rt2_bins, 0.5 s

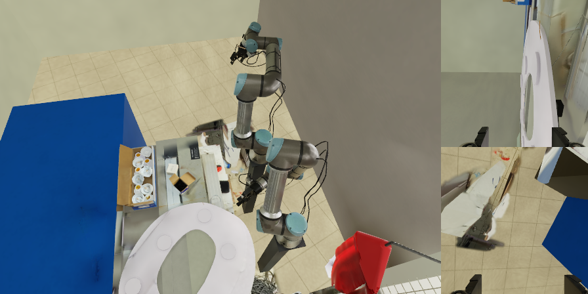R 37 -881 337, 32 -15 -94, 89 40 24, 87. L 242 47 61, 89 46 0, 0 0 -100, 70. Camera 471 607 1543, -12 -55 -83, -98 21 0

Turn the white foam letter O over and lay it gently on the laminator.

1 128 128 128 128 128 128 1 128 128 128 128 128 128 50
